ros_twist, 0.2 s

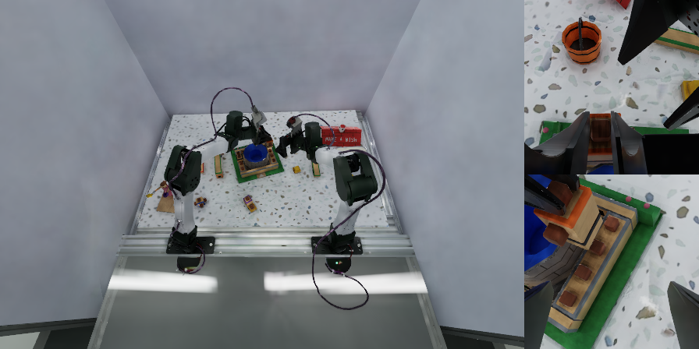R 441 -99 115, 60 70 -38, 71 -69 -16, 85. L 463 -32 153, 34 -90 -27, -93 -36 1, 13. Camera -208 -47 932, 51 5 -86, 1 -100 -5

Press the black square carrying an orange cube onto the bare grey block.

right_twist: {linear: {x: 0.002, y: -0.001, z: 0.002}, angular: {x: 0.00, y: 0.00, z: 0.00}}
right_gripper: {position: 0.086}
left_twist: {linear: {x: 0.012, y: 0.023, z: -0.097}, angular: {x: 0.04, y: 0.21, z: 0.07}}
left_gripper: {position: 0.000}
